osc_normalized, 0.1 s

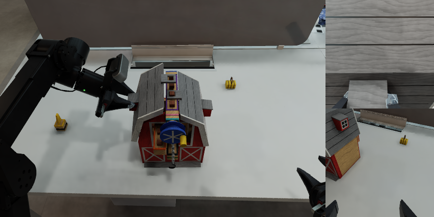R 240 -302 214, 84 44 -31, 46 -89 0, 60. L 423 107 232, 2 -83 -55, -100 -2 0, 34. Camera -1 -1 701, 64 4 -77, 2 -100 -3

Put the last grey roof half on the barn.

[0.000, 0.000, 0.000, 0.000, 0.000, 0.000, -0.36, 0.008, 0.000, -0.017, 0.000, 0.000, 0.000, 1.00]
